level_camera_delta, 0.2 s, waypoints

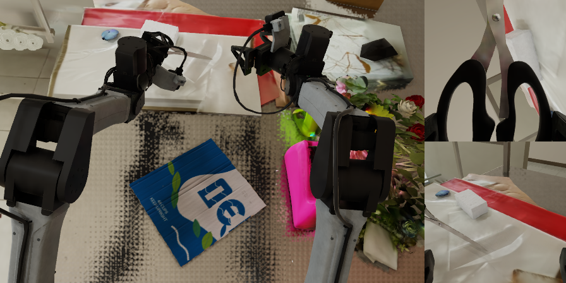R 146 534 637, -62 21 75, 77 1 64, 98. L -96 581 640, 17 25 95, -39 91 -17, 85. Camera 714, 8 84 53, 100 -9 0

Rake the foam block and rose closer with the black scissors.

R500500500500500500500 L428443525505488500458
